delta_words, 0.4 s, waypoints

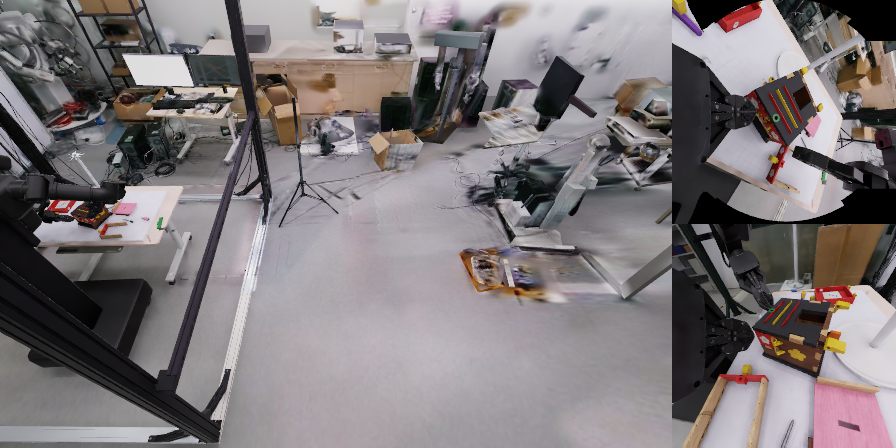R -1651 1590 1500, -67 74 -12, 74 68 4, 0. L -1799 1610 1500, 45 72 53, 68 10 -72, 0. Camera 1713, 0 74 67, 100 0 0

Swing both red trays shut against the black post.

R right 1 tipaway 0 L right 2 down 1 away 9 tipaway 0
